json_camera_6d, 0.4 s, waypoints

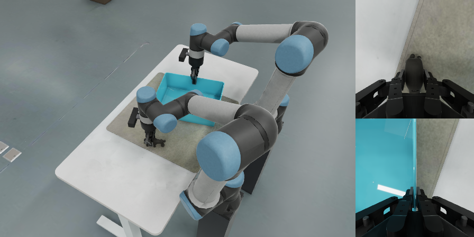R 89 -199 1492, -2 72 69, 25 -67 70, 4. L -118 97 1289, 1 66 75, 17 -74 65, 32. Camera 1073, 0 -66 -75
{"right": {"position": [0.089, -0.199, 1.492], "rotation": [-0.967, -0.187, 0.173, 0.254, -0.665, 0.702], "gripper": 0.004}, "left": {"position": [-0.118, 0.097, 1.289], "rotation": [-0.985, -0.126, 0.118, 0.173, -0.743, 0.647], "gripper": 0.032}}

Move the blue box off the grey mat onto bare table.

{"right": {"position": [0.089, -0.199, 1.492], "rotation": [-0.967, -0.187, 0.173, 0.254, -0.664, 0.703], "gripper": 0.000}, "left": {"position": [-0.113, 0.057, 1.270], "rotation": [-0.985, -0.127, 0.118, 0.173, -0.743, 0.647], "gripper": 0.000}}
